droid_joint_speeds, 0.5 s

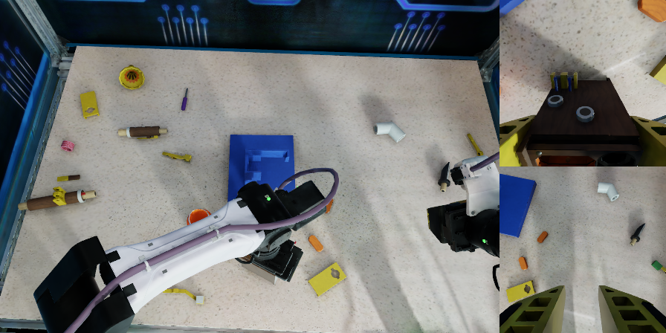R joints 0 56 62 -62 -8 -12, 248 -282 226, 55 15 -82, 26 -97 0, 27. L joints -55 108 83 -64 3 -29, 195 9 82, -2 -4 -100, -44 -90 4, 76. Camera 34 34 826, 43 1 -90, 4 -100 1

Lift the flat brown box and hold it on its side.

[0.00, 0.00, 0.00, 0.00, 0.00, 0.00, 0.05, -0.02, -0.08, 0.19, -0.14, -0.05, 0.05, 0.63]
